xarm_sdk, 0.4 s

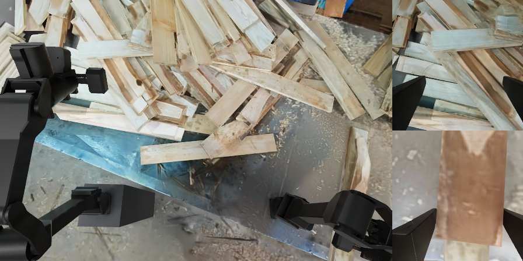R -81 -508 48, 24 -3 -97, -31 -95 -5, 68. L 353 311 265, 74 1 -67, 0 -100 -1, 86. Camera 10 -15 818, 31 0 -95, 2 -100 1
right.set_servo_cartesian([-80.6, -507.6, 47.9, -177.3, -13.7, -18.9])
right.set_gripper_position(672)
left.set_servo_cartesian([353.4, 310.6, 264.8, -178.8, -48.1, -1.0])
left.set_gripper_position(850)

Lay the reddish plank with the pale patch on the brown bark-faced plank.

right.set_servo_cartesian([-80.5, -507.3, 39.7, -177.2, -13.7, -18.9])
right.set_gripper_position(531)
left.set_servo_cartesian([353.5, 310.8, 264.8, -178.9, -48.1, -0.9])
